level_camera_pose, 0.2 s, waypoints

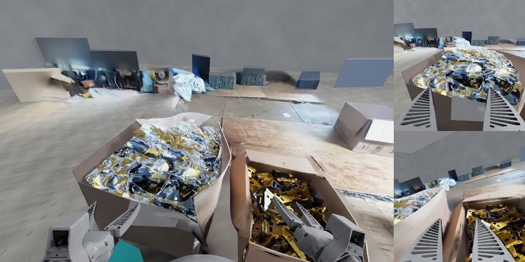R 310 487 345, -3 28 96, 95 30 -6, 73. L -241 443 303, -2 35 94, 100 1 1, 119. Base. Camera 1073, 0 50 86, 100 -1 0
R578622336497528596595530494073 L440611326498535594600501501119 B500500500

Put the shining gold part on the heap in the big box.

R581626340496526596590542492073
